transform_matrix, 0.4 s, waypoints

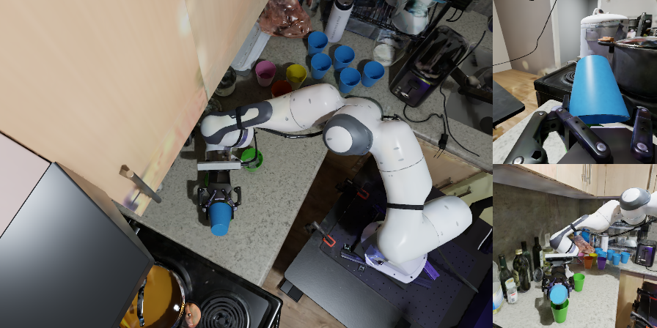R 469 285 140, -64 76 -12, 77 64 -2, 77. Camera 285 389 1424, 17 -22 -96, -79 -61 0
matrix: -0.062 0.766 -0.640 0.469 0.100 0.642 0.760 0.285 0.993 -0.017 -0.116 0.140; gripper: 0.077

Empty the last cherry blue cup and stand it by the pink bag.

matrix: -0.065 0.766 -0.640 0.467 0.104 0.643 0.759 0.284 0.992 -0.017 -0.121 0.141; gripper: 0.037
